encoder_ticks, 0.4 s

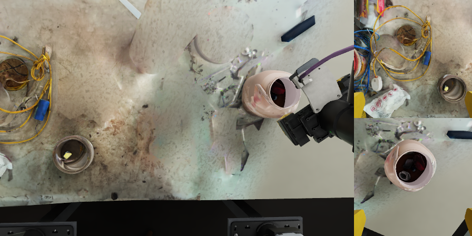R joints 1 96 109 -86 0 -35, 340 -300 268, 29 1 -96, 57 -80 16, 92. L joints 12 78 98 -82 7 11, 282 347 308, 48 -2 -88, -3 -100 1, 93. Camera 299 6 860, 2 -8 -100, 0 -100 8
2065,3138,3287,1065,2048,1653,92,2184,2932,3161,1112,2129,2177,93

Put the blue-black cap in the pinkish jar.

2064,3138,3291,1067,2047,1649,93,2184,2932,3161,1112,2129,2177,93
